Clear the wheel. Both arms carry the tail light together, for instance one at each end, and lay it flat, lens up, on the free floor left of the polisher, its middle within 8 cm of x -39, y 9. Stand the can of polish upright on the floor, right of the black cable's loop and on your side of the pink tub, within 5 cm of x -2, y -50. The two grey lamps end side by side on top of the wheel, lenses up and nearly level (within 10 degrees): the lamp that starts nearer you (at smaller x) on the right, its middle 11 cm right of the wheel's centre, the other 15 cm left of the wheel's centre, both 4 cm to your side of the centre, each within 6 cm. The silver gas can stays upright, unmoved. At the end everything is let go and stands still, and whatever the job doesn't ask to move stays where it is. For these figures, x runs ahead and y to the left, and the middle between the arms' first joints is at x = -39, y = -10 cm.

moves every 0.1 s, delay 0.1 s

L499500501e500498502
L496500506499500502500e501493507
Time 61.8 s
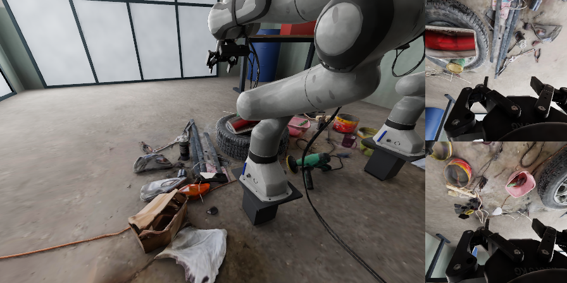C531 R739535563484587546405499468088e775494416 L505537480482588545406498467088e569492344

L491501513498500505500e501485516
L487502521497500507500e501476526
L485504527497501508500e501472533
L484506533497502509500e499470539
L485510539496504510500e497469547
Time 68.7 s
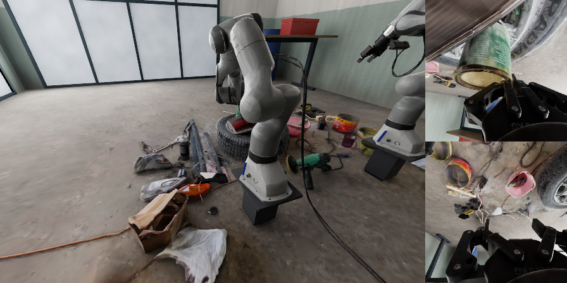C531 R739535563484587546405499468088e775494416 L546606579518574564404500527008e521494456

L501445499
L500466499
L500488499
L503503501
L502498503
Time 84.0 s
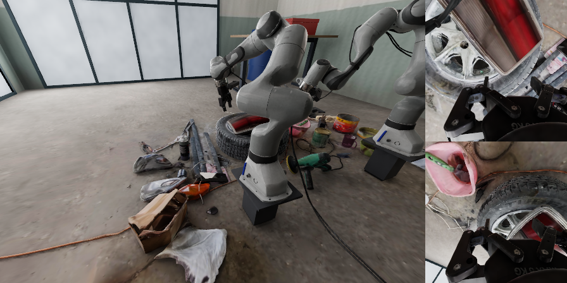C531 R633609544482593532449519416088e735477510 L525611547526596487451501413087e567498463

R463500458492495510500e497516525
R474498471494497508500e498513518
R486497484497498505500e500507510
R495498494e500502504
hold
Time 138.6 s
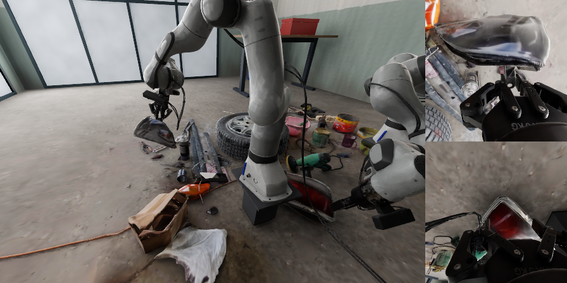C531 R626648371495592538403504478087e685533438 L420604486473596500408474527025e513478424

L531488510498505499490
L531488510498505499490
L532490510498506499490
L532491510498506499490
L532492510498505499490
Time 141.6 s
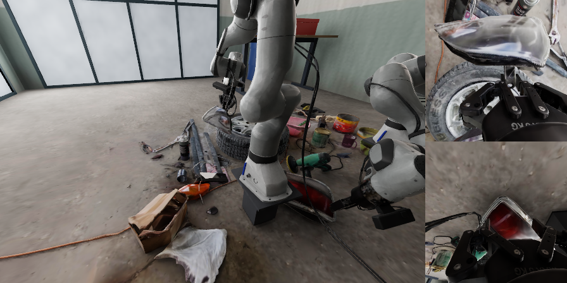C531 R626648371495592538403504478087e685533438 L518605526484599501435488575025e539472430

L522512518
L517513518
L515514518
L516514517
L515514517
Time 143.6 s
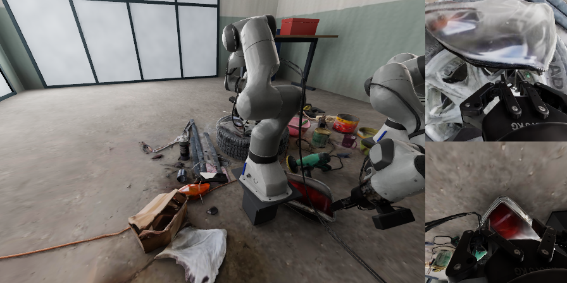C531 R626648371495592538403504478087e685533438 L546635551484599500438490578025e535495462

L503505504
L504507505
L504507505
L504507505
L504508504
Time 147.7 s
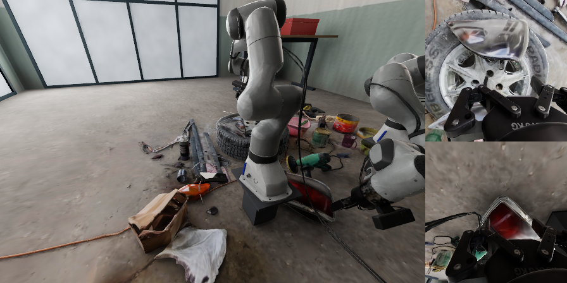C531 R626648371495592538403504478087e685533438 L550608553485599501437489577088e538484451

hold
hold
hold
hold
hold
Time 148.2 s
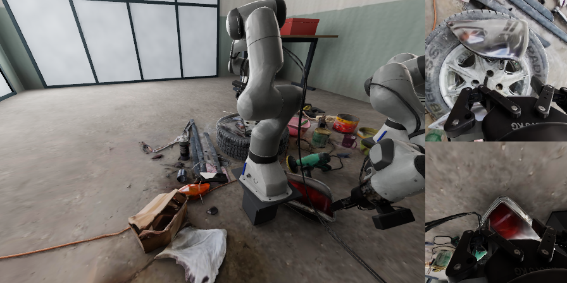C531 R626648371495592538403504478087e685533438 L550608553485599501437489577088e538484451

done
